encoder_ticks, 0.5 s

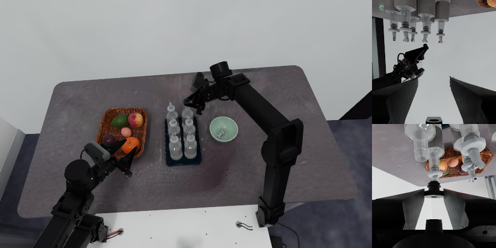R joints 17 111 101 -45 -38 -39, 430 -59 217, 20 75 -63, -94 32 8, 28. L joints -17 33 22 2 22 1, 243 161 245, 74 -65 -15, 65 75 -5, 49. Camera -93 -15 920, 51 -3 -86, -9 -100 -1
2244,3312,3197,1538,1611,1599,28,1858,2418,2302,2066,2301,2059,49

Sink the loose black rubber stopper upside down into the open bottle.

2226,3395,3294,1455,1575,1447,0,1858,2418,2302,2066,2300,2059,50
